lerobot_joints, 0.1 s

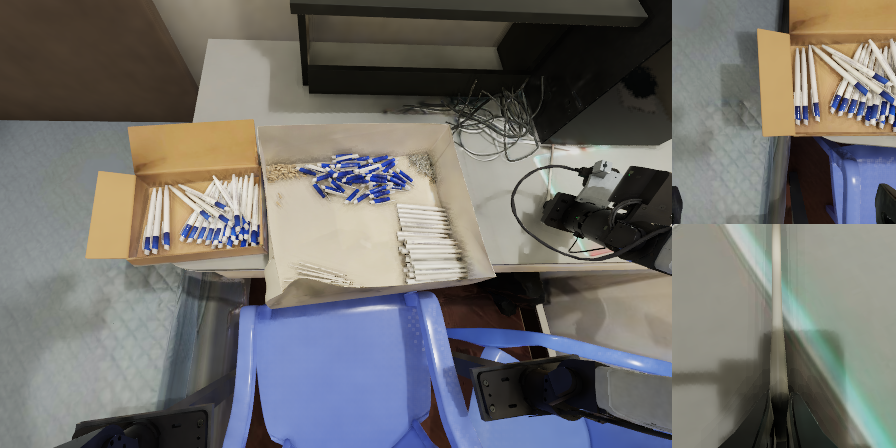R joints -25 93 35 7 0 0, 334 -489 14, 57 -27 -77, -42 -91 0, 10. L joints 14 78 98 -84 6 12, 277 384 296, 45 0 -89, 2 -100 1, 98. Camera 153 35 530, 33 -8 -94, -11 -99 5
{"right_j1.pos": -25.1, "right_j2.pos": 93.1, "right_j3.pos": 35.3, "right_j4.pos": 7.1, "right_j5.pos": 0.2, "right_j6.pos": -0.3, "right_grip.pos": 10, "left_j1.pos": 13.8, "left_j2.pos": 78.2, "left_j3.pos": 98.2, "left_j4.pos": -83.9, "left_j5.pos": 6.0, "left_j6.pos": 11.6, "left_grip.pos": 100}

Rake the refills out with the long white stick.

{"right_j1.pos": -25.0, "right_j2.pos": 100.7, "right_j3.pos": 44.3, "right_j4.pos": 6.2, "right_j5.pos": 0.4, "right_j6.pos": -0.3, "right_grip.pos": 6, "left_j1.pos": 13.8, "left_j2.pos": 78.2, "left_j3.pos": 98.2, "left_j4.pos": -83.9, "left_j5.pos": 6.0, "left_j6.pos": 11.6, "left_grip.pos": 100}
